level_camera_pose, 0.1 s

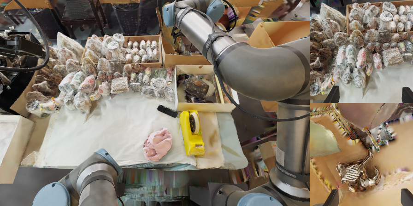R 148 620 680, -8 100 -2, 93 7 -36, 88. L -359 316 315, 2 87 48, 100 1 -6, 88. Camera 750, -1 89 45, 100 2 0
R537655420492600498593507464088 L410579329502587548600501494088

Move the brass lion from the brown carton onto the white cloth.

R541662419491600500598509485088
